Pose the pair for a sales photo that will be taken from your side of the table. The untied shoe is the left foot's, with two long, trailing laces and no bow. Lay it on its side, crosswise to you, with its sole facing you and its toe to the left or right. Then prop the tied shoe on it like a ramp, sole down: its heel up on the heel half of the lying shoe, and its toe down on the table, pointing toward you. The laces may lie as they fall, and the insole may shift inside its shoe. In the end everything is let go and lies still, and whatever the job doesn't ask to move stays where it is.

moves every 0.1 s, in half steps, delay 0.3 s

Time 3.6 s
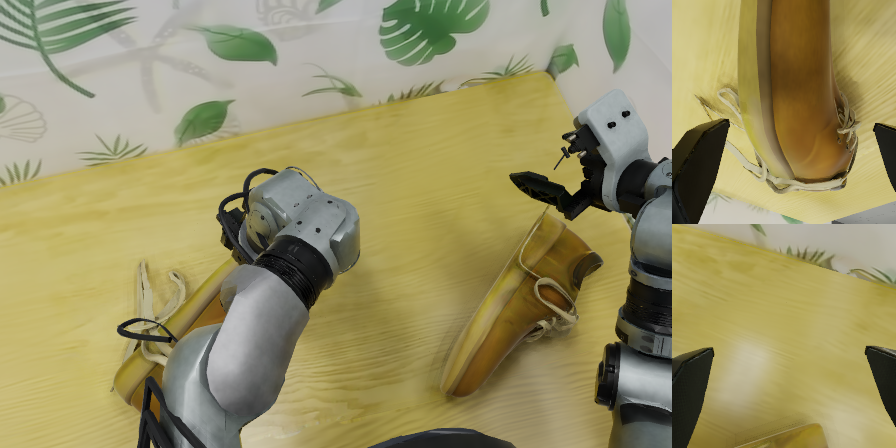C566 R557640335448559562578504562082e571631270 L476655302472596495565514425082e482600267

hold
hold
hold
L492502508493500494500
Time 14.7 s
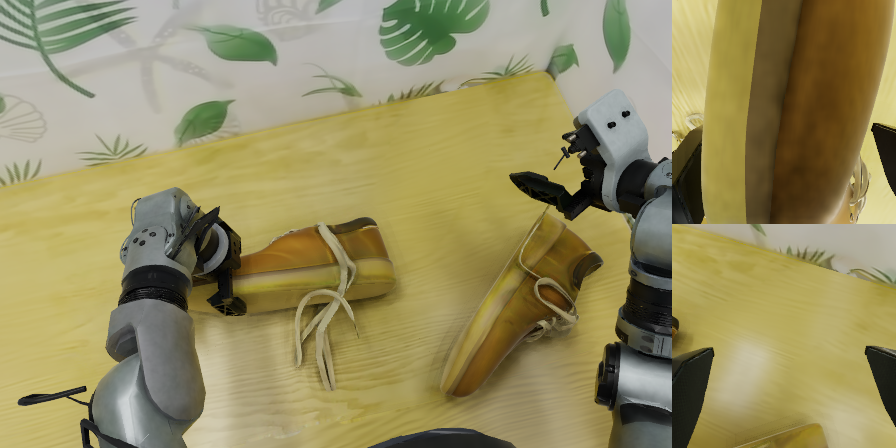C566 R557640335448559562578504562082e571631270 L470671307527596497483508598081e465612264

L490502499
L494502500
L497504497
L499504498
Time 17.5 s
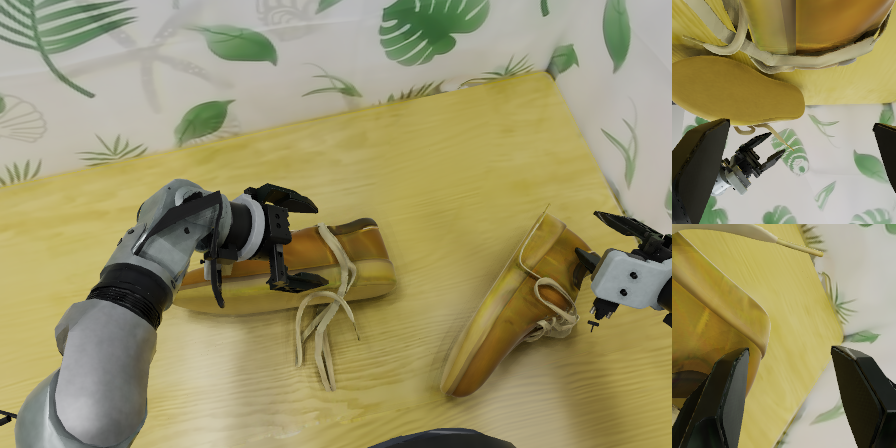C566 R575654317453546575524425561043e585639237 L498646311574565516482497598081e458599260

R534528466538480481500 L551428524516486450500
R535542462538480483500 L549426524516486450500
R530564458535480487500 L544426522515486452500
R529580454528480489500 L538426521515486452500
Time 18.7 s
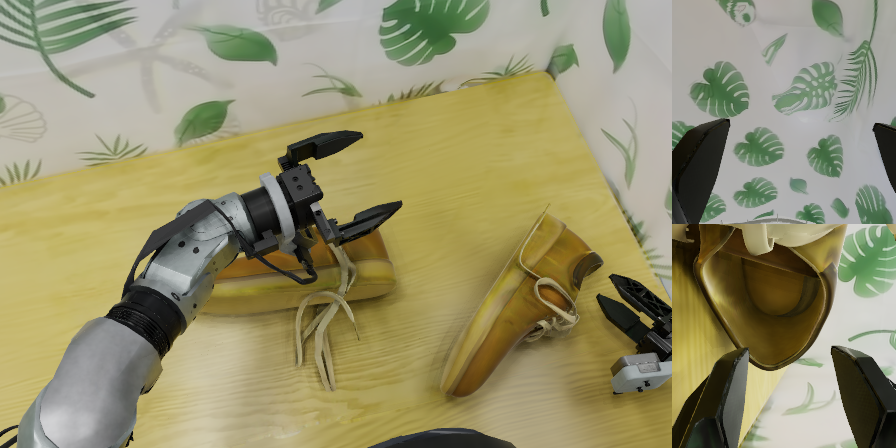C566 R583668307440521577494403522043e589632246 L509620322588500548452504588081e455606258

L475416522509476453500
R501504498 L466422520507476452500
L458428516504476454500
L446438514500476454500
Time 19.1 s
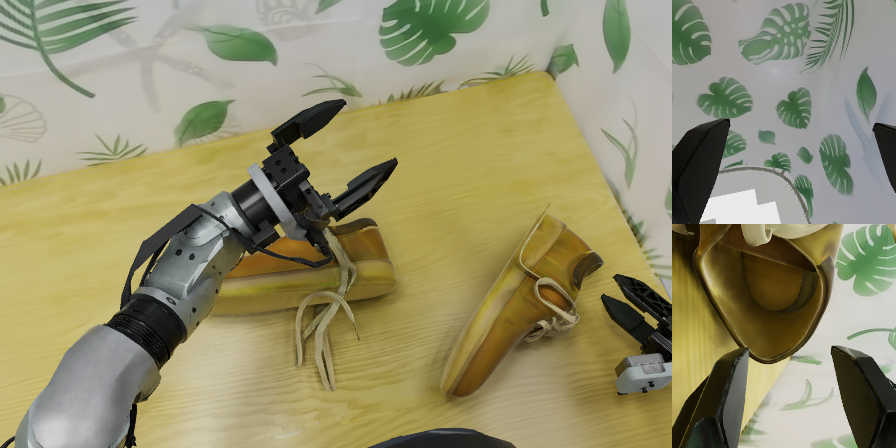C566 R584668306441522577494403523043e590631246 L505610326577478560442515580081e454608257

L437446512496476453500
L435452509496478455500
L445456506498482462500
L455460504498486468500
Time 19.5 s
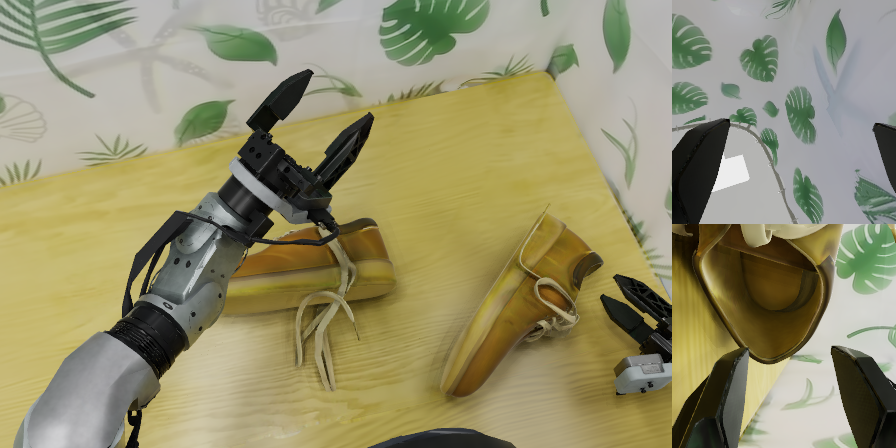C566 R584668307441521578495403522043e590631246 L496602330559463572435531570081e453609256

L473468501500492477500
L477472500501492480500
L477474500503492482500
L477474500503492482500
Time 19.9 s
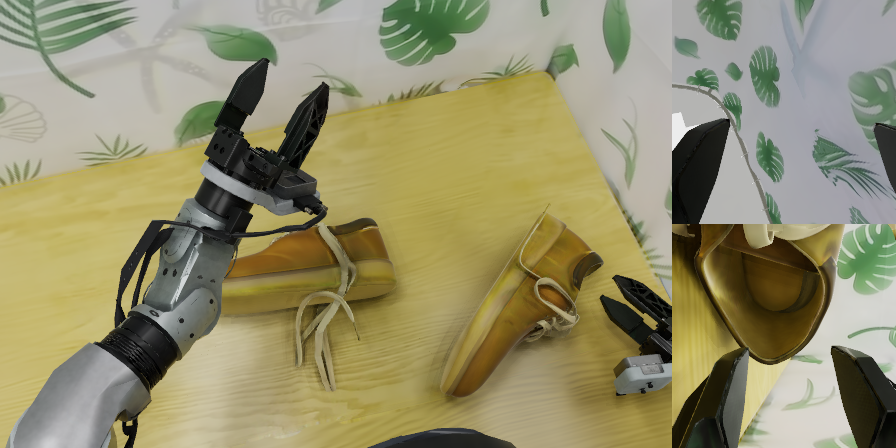C566 R584668306441521578494403522043e590630246 L488599331545457578435544562081e451610255

L479474501502494484500
L480476499502496484500
L480476499502496484500
L480476499504494485500
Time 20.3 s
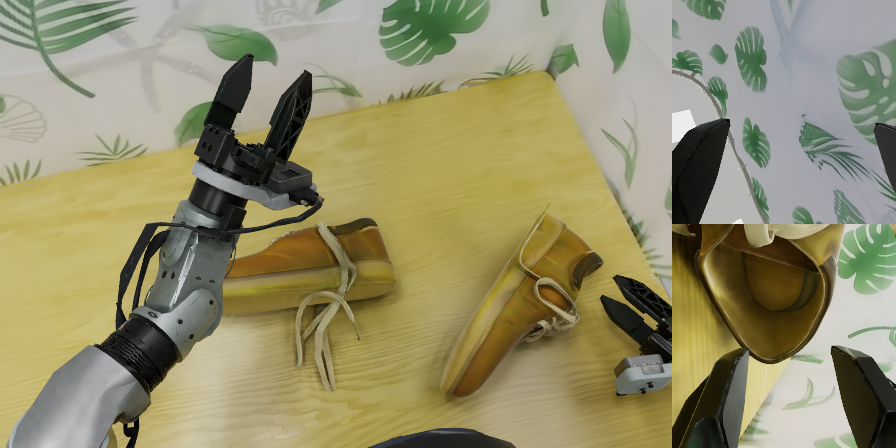C566 R584668306441521578494403522043e590630246 L485597332538455581435549558081e451611254

L484476498504496486500
L491480495503498490500
L497482495504500495500
L499484496504500495500
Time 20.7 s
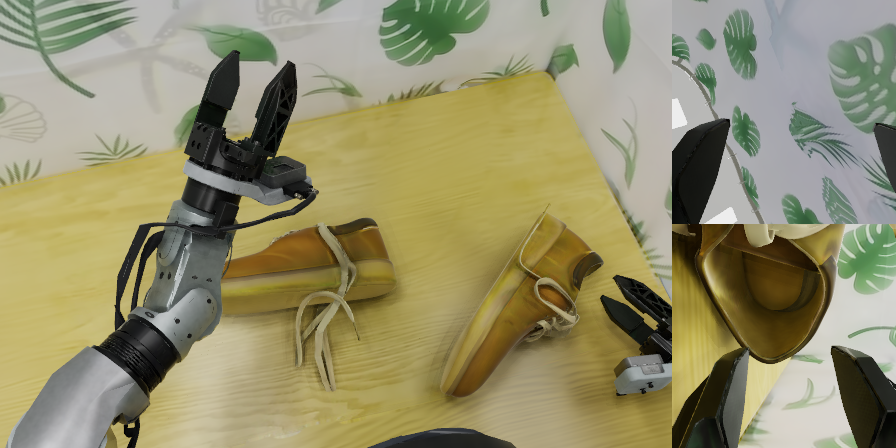C566 R584668306441521578494403522043e590630246 L482596333532453582436553555081e451611254

L499484496504502495500
L499484496504502495500
L501488496
L501494498
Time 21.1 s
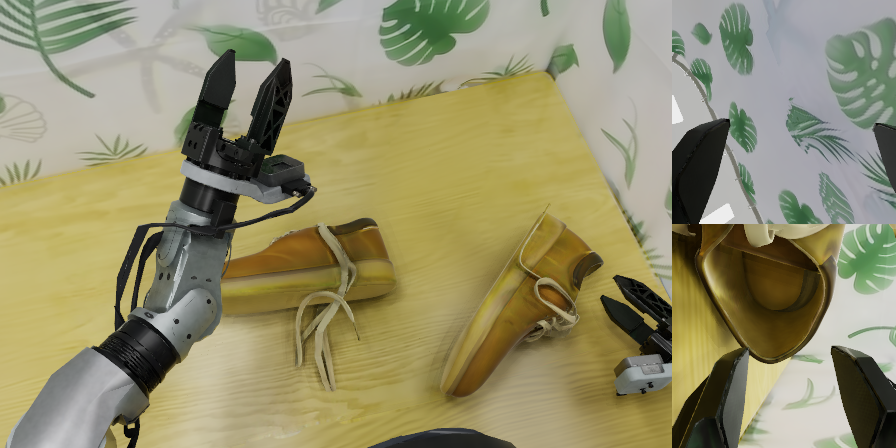C566 R584668306441521578494403522043e590630246 L481596333531452582436554555081e450611254

hold
hold
hold
L472490503500490485500
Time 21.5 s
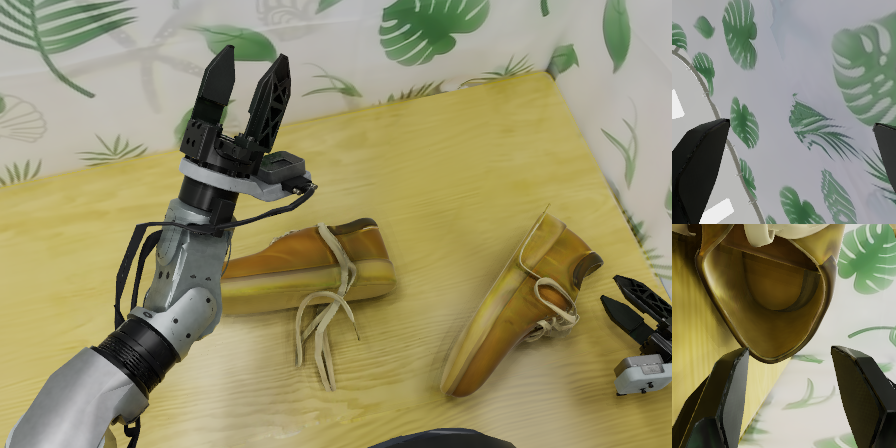C566 R584668306441521578494403522043e590630246 L481594332531451581437554556081e450611254

R500498500501500502500 L445484506500482471500
L423488502496476462500
L418496498490476460500
L421506495488478459500
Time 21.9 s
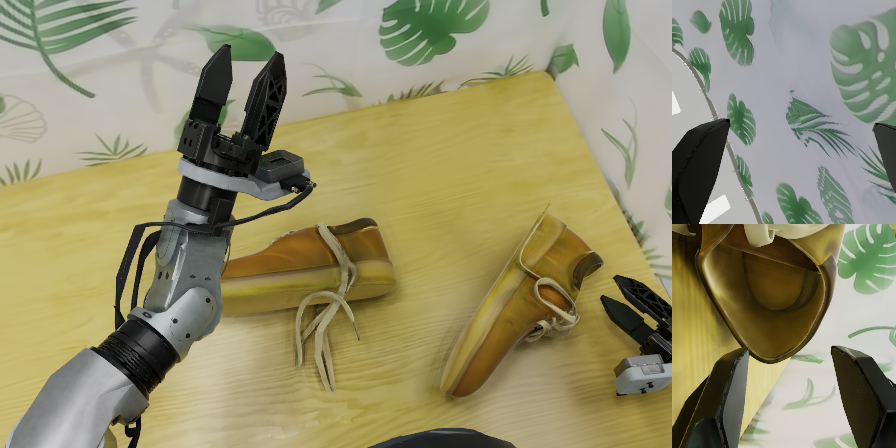C566 R584668306441521578495403522043e590630246 L478594333524450583439559553081e450612253

L423512494488480459500
L421514493488480459500
L419514492488480459500
L421514493490480460500
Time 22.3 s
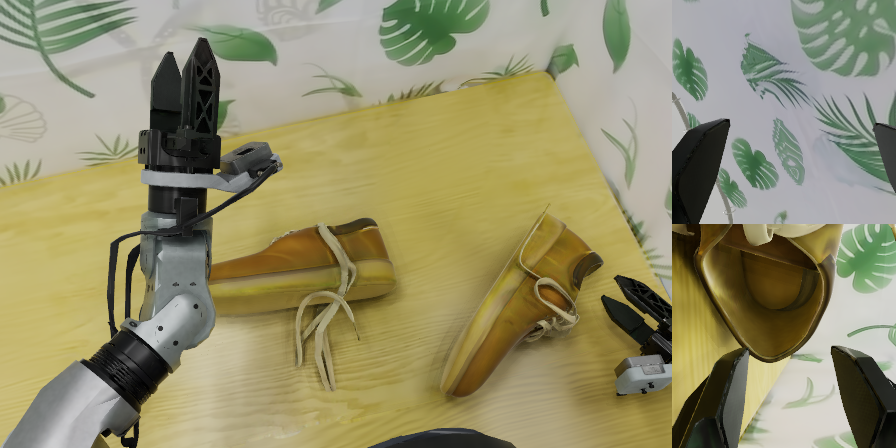C566 R584668306441521578495403522043e590630246 L463595332499453588449576540081e448613251

L422516491491480458500
L425520488491482458500
L428526484491482458500
L435534478488484459500
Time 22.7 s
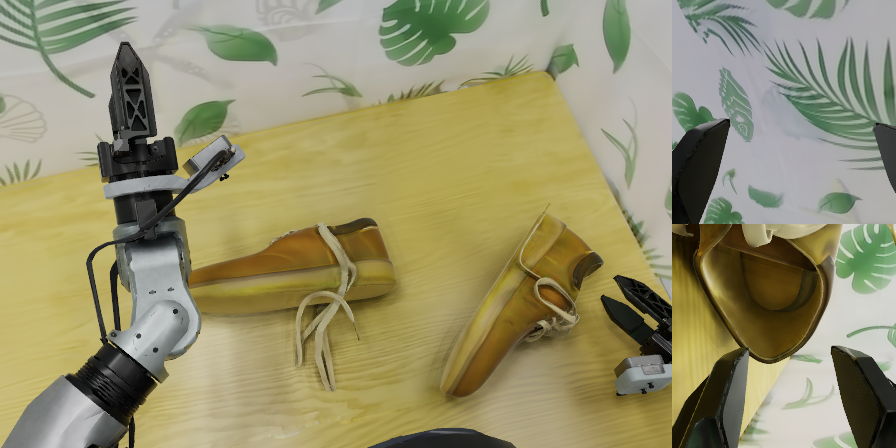C566 R584668306441520578495403522043e590630247 L449598331477462590466589529081e446615248

L440540475486486459500
L443542472487488457500
L447542473489488458500
L447544473489488458500e491516479
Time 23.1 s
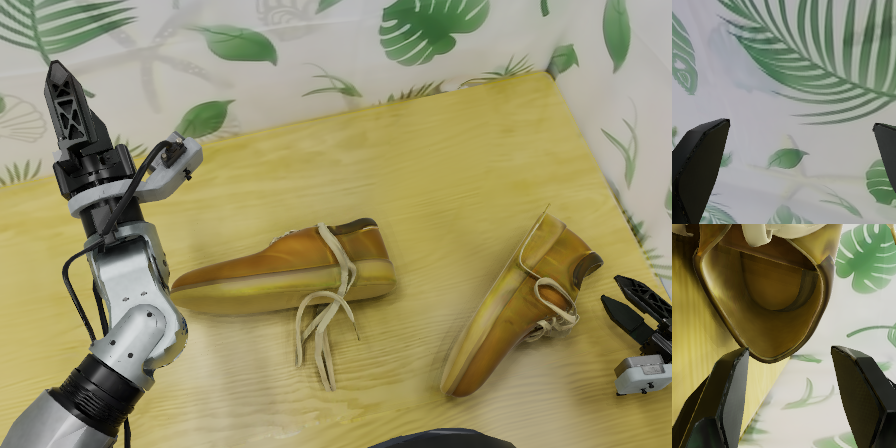C566 R584668306441520578495402522043e590630247 L437605327460478589487597518081e444616245

L445544473489488458500
L450540470491488458500
L456538469491490456500
L466544464491492456500
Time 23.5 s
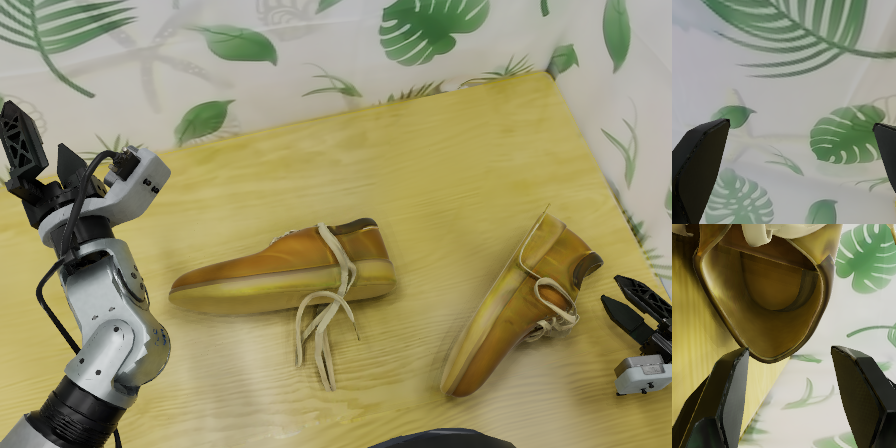C566 R584668306441520578495403522043e590630247 L427614322449498586512599510081e442618241

L473546462491494456500
L482544460491496456500
L484544460492496454500
L484544460494496455500
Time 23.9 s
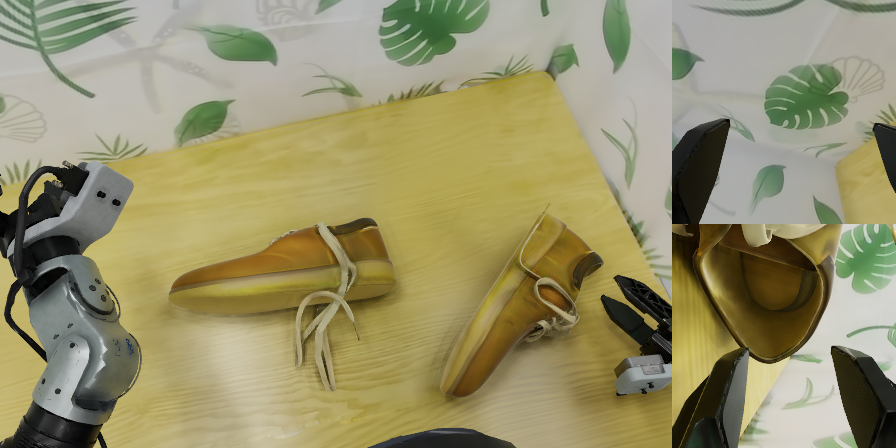C566 R584668306441520578495403522043e590630247 L420623316446518582538592505081e440620237

L486544461494496455500
L495536459496498455500
L503530459496500455500
L510526457498502456500
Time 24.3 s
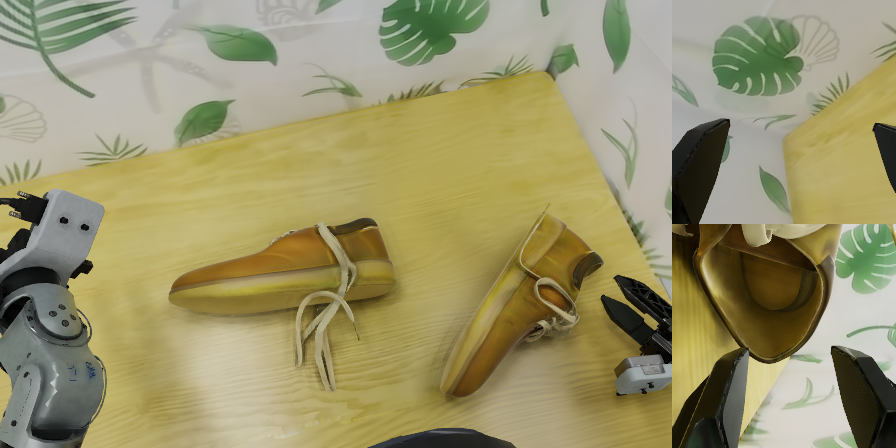C566 R584668306441520578495402522043e590630247 L416632308451538578563578502081e439621231

L514522456498504454500
L518520455500504454500
L520516458500506454500e501516465
L527508455502508455500e504516464
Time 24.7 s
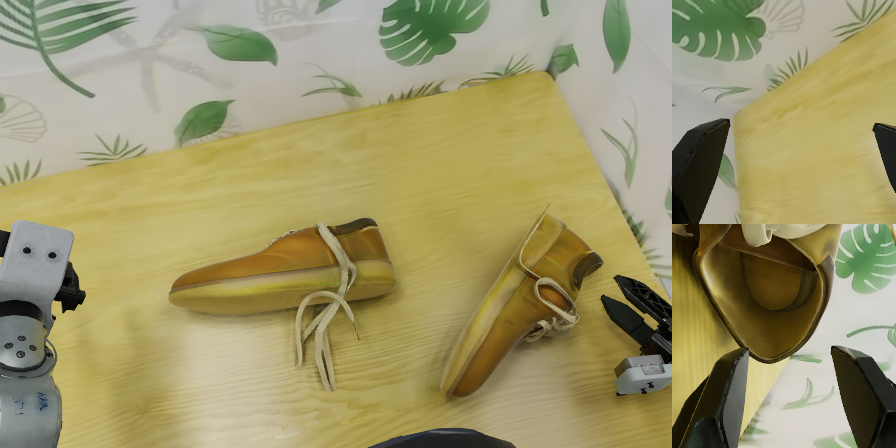C566 R584668306441520578495402522043e590630247 L417639300463553576582557500081e438622224

L527502454503508457500
L534494453505510460500
L535490462506510464500
L532488467505510472500
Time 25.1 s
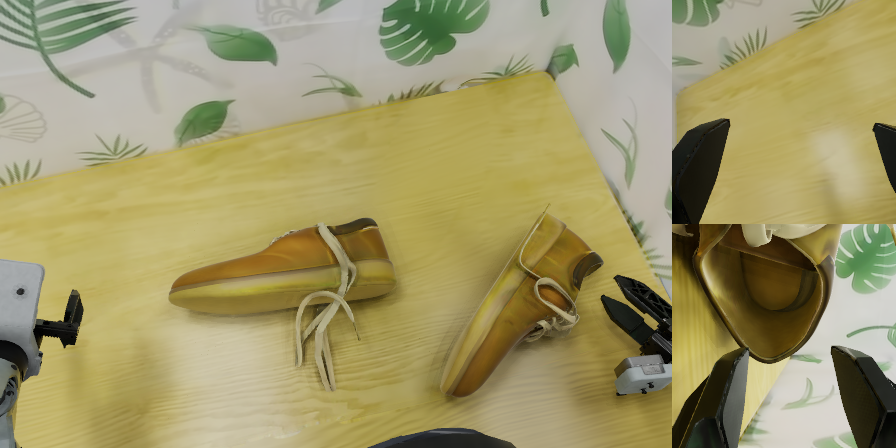C566 R584668306441520578495402522043e590630247 L421642291482561577595532498081e438624217

L520494479502506484500
L517498482500506485500
L517502482500506485500
L518506480498504485500
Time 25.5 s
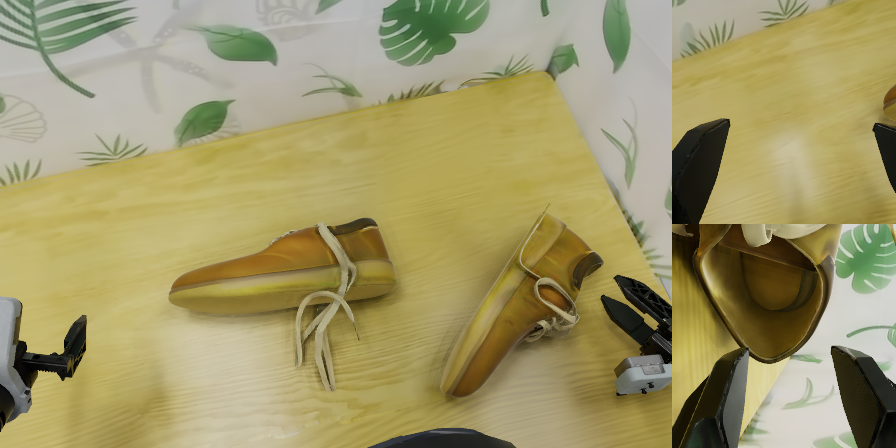C566 R584668306441520578495402522043e590630247 L426640286496560580599514494081e439625212

L515504483497504487500
L515504483497504489500
L515506483497504489500
L515506483497504489500
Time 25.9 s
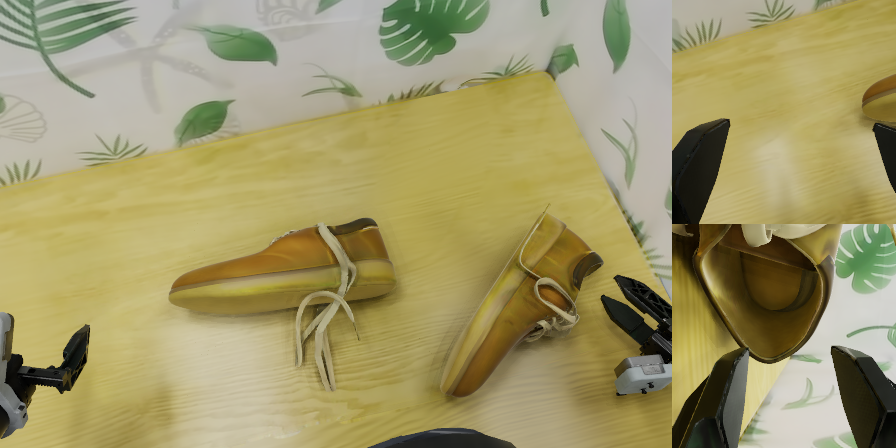C566 R584668306441520578495402522043e590630247 L428639283502559581600507493081e440626210

L512506487498504491500
L509508490497504495500
L505510495
L505508497
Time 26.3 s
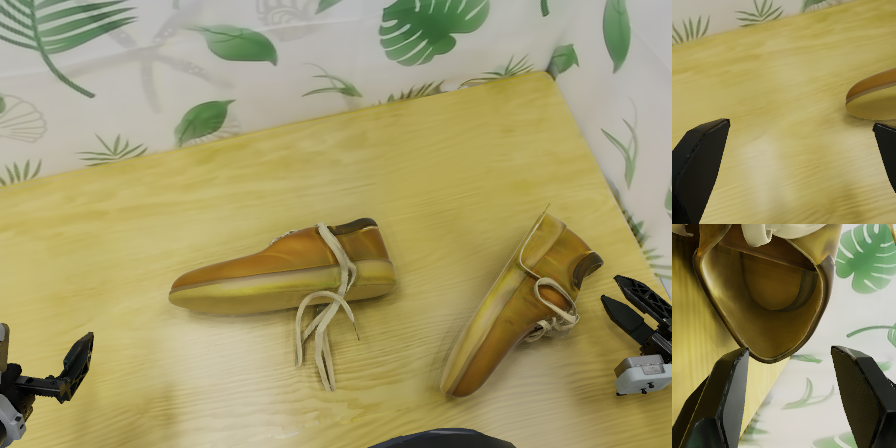C566 R584668306441520578495402522043e590630247 L429639281507558581600501491081e440626209

L503510497
L504510495
L503508497
L502506499
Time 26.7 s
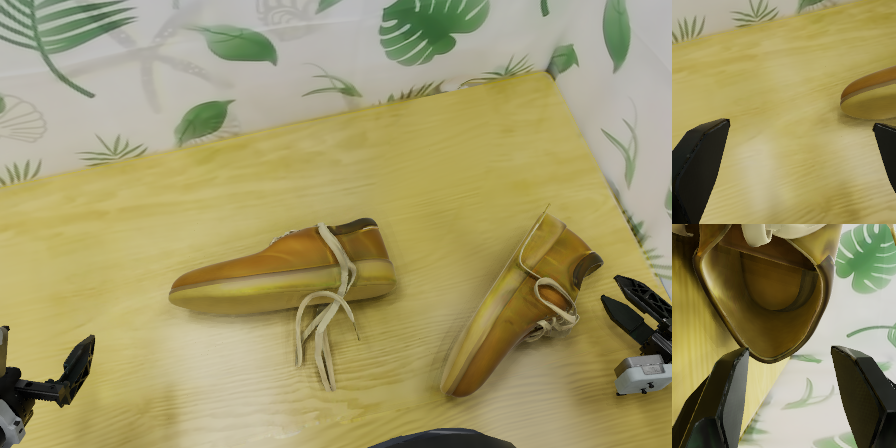C566 R584668306441520578495402522043e590630247 L430639281508558581600500490081e440626208

L502504499
hold
hold
hold
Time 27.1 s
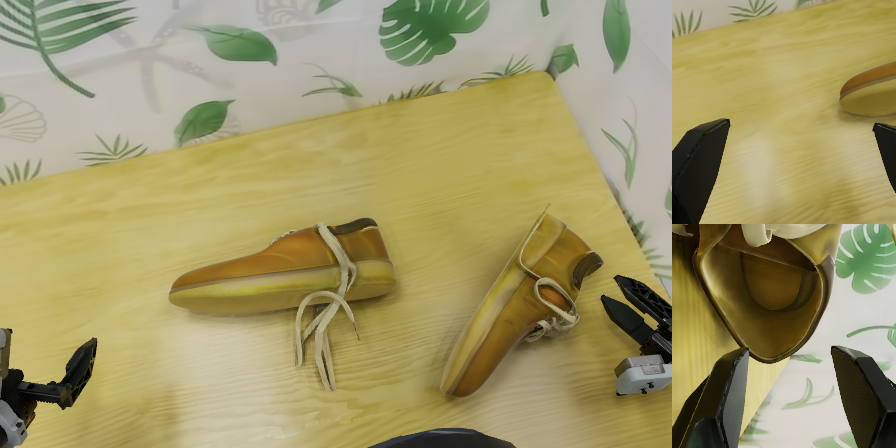C566 R584668306441520578495402522043e590631246 L430640280509559580599499490081e440626208

hold
R483498516
R466498532
R457490542
R460490541
R467488537
R475488531
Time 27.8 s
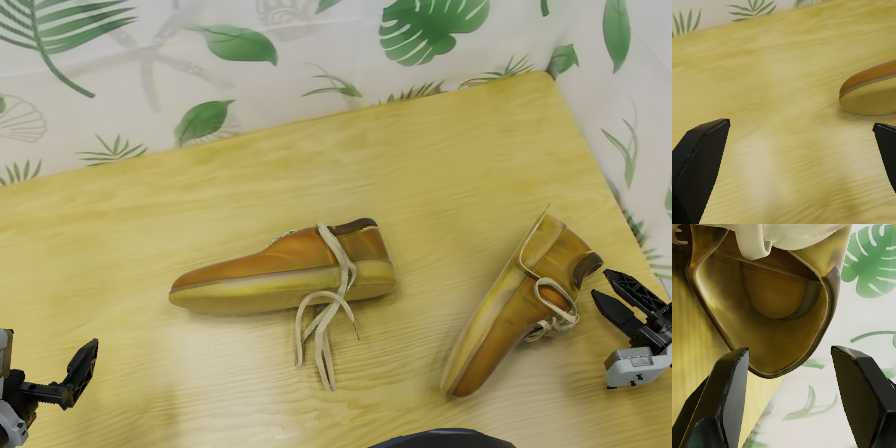C566 R580669310440522577495403523043e589632246 L430640280509559580599499490081e440626208

R484492521
R490492514
R494494509503502503460
R496494505503502503460
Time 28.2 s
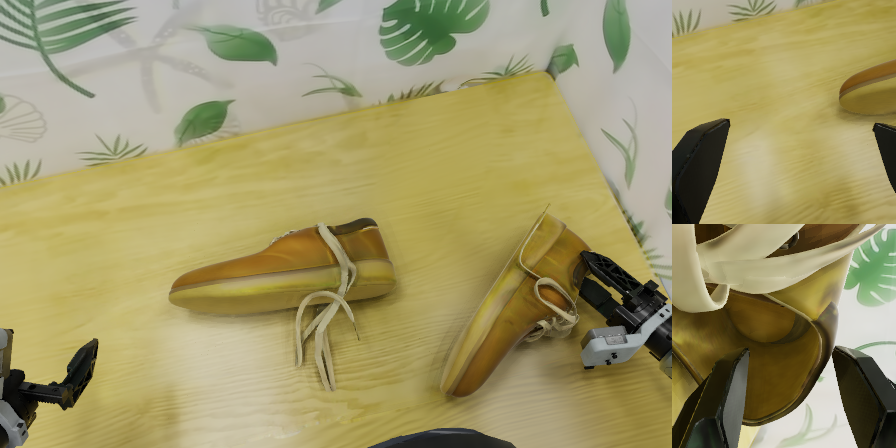C566 R575668315441522577494403523043e587635246 L430640280509559580599499490081e440626208

R497498503502502501472
R499512498495500496486
R499512496495500496487
R501514496494500498487
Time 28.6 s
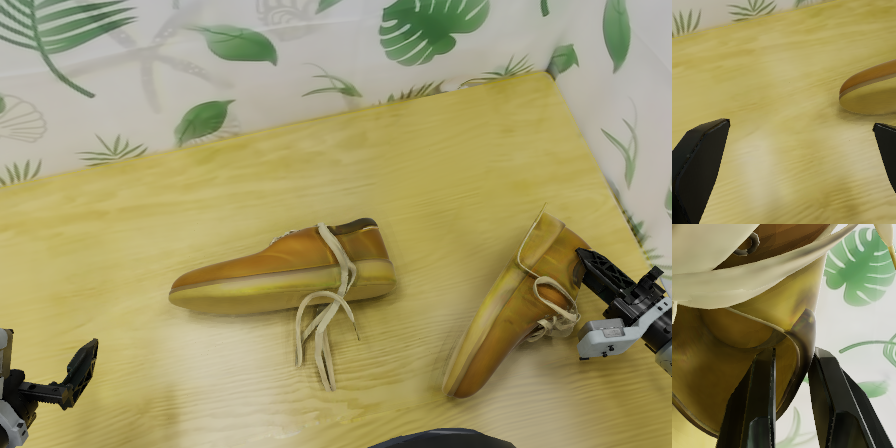C566 R574665316441517579497402519014e587635246 L430640280509559580599499490081e440626208

R501498496509502506490
R501484496521502516490
R501470496531504523490
R501460498536504526490
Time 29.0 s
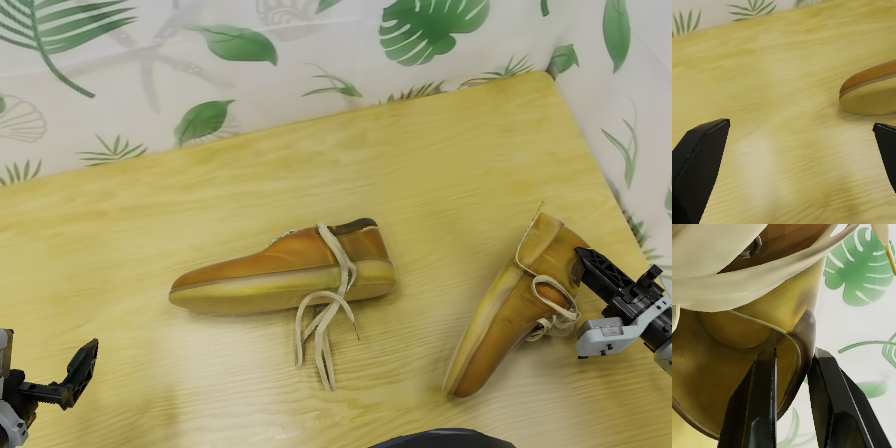C566 R574665317441515579499402518013e586635246 L430640280509559580599499490081e440626208

R502468501526504518490
R501478504516502509491
R503482505512502503492
R500484506510502503492
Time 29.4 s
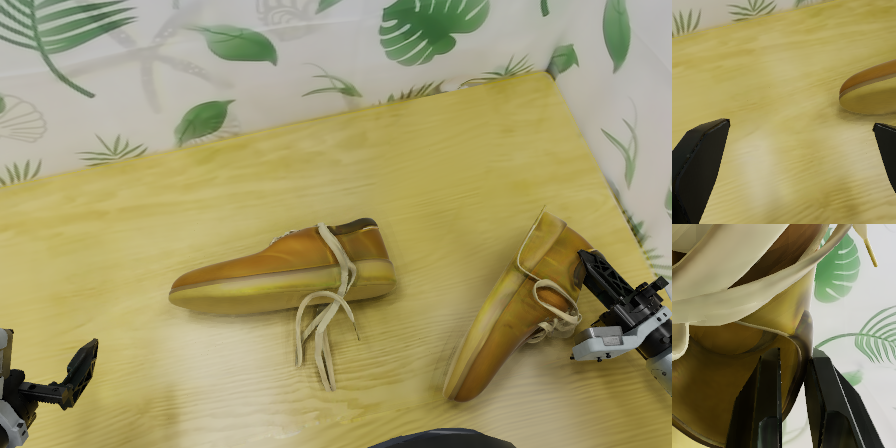C566 R574662315441497581511401504009e585636248 L430640280509559580599499490081e440626208

R500482506510500503492
R502482507510500503492
R503486505508502502492
R505490504
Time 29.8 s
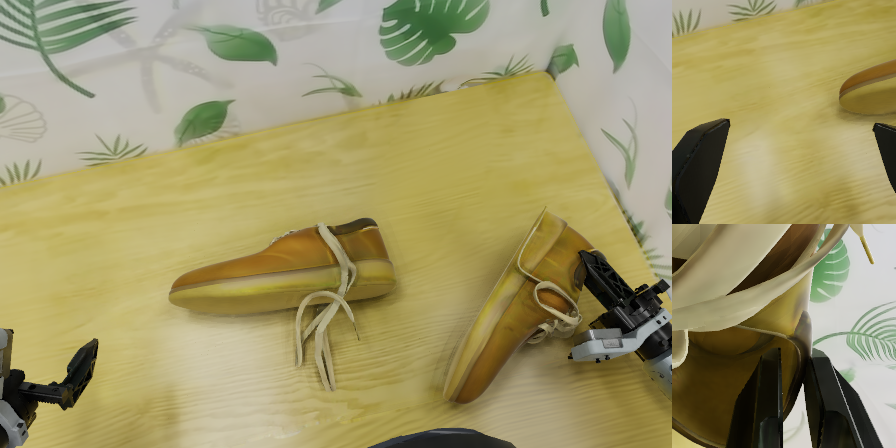C566 R574661315441495581511401503009e585636248 L430640280509559580599499490081e440626208

R505490505
R503492505
R503494503
R501496502
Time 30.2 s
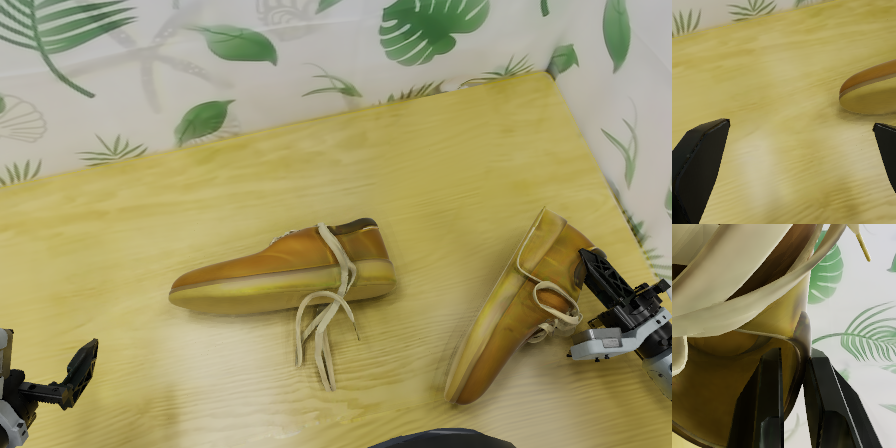C566 R574660316441493581512401500008e585636248 L430640280509559580599499490081e440626208

hold
hold
R473488493497494487493
R447476483495488472493
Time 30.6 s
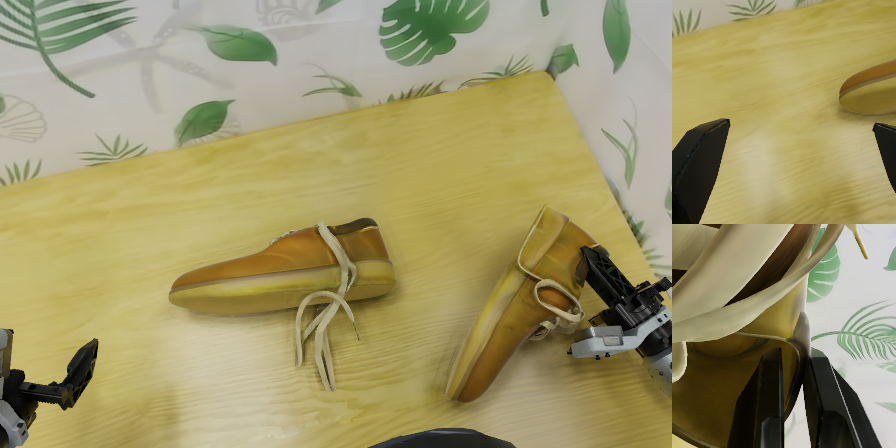C566 R574660316442492581512401499008e585637246 L430640280509559580599499490081e440626208

R444474485497486474493
R430476483495482474493
R422482475491480471493
R429490472492480475493
R422494468491478473494
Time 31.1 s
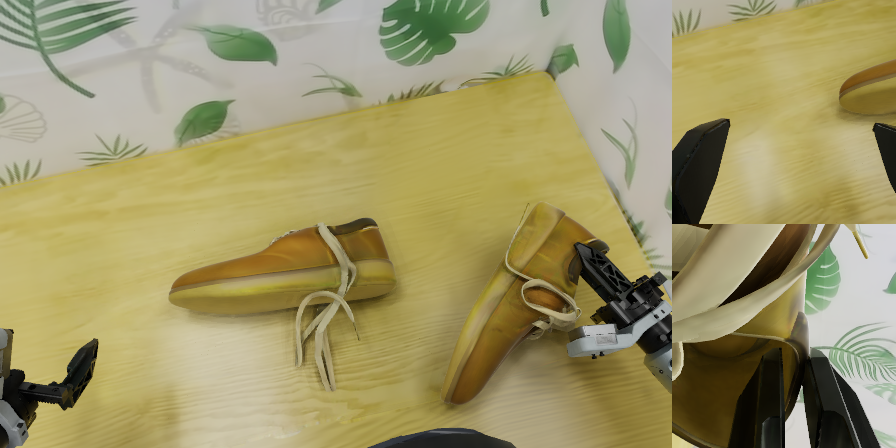C566 R569654315440500580497400498008e585638238 L430640280509559580599499490081e440626208

R417498463488478468494
R427504464487480472494
R420508458488476470495
R417506456489476466495
